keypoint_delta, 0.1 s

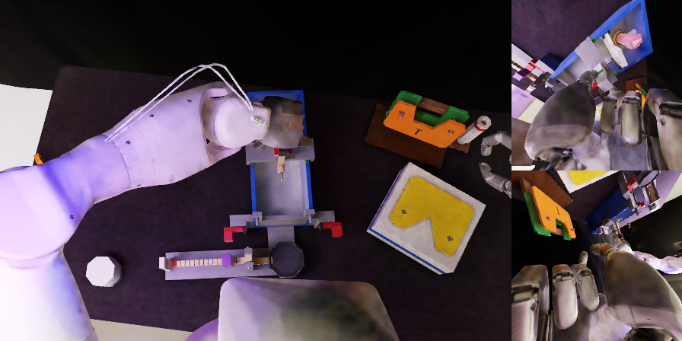R 402 765 251, -52 79 33, -20 26 -94, 12, tips -53 -84 193, -46 -100 192, -28 -77 100, -9 -79 93, 10 -87 83. L 50 847 322, -1 94 33, 97 -6 21, 41, tips -53 71 198, -51 120 198, -23 75 103, -3 77 97, 16 85 87. Camera 1045, 0 96 29, 100 0 0

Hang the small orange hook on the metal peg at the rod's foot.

R500500500501499504499501496t500500500i500500500 L500493497505499502496500500t500501500i500499500r500500500
